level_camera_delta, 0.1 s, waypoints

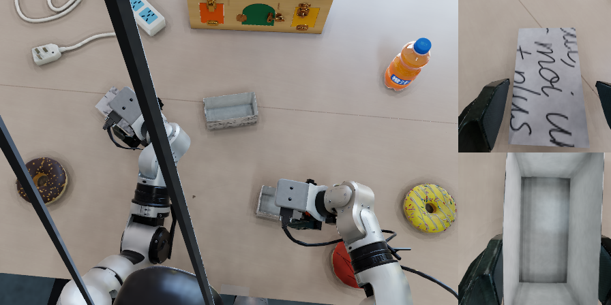R 117 883 155, -52 85 8, 18 2 98, 54. L -204 859 346, -60 59 54, 64 -6 77, 73. Camera 917, 0 96 29, 100 0 0

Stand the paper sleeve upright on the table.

R500504498500500500520 L492520504500499500501
